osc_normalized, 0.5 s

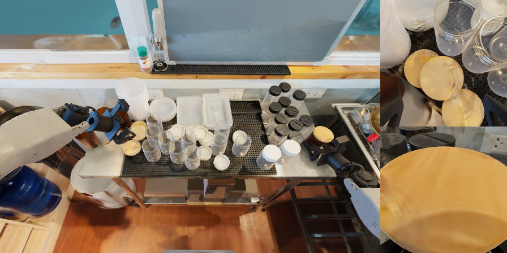R 556 -458 27, 91 27 -30, 29 -96 1, 61. L 566 312 109, 37 -45 -82, -77 -64 0, 88. Base. Head 0 55. Camera 158 60 721, 57 1 -82, 1 -100 0

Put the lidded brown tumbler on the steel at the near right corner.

[0.018, -0.004, 0.014, -0.005, -0.022, -0.008, -0.84, 0.004, 0.015, -0.017, 0.008, -0.003, 0.004, -0.80, 0.000, 0.000, 0.000, 0.000, 0.000]
